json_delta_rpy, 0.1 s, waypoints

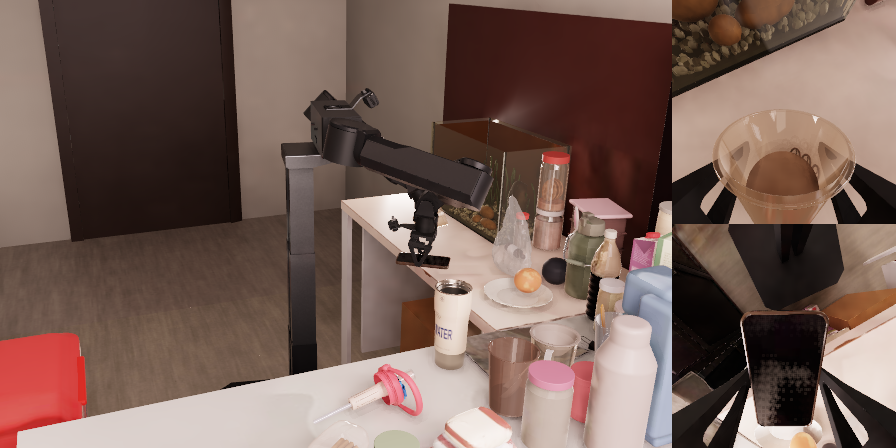R 331 -189 101, -8 4 -100, 41 91 0, 75. L 509 259 48, 49 -14 -86, -26 -97 0, 80. Base. Camera -205 -2019 896, 15 93 -34, 99 -16 0

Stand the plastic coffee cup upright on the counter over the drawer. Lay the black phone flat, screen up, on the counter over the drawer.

{"right": {"position": {"x": 1.2, "y": 1.0, "z": 0.8}, "rotation": {"roll": 0.1, "pitch": -0.4, "yaw": -0.1}, "grip": 0.69}, "left": {"position": {"x": -9.2, "y": 2.9, "z": 8.3}, "rotation": {"roll": -2.3, "pitch": -7.8, "yaw": 0.2}, "grip": 0.75}}
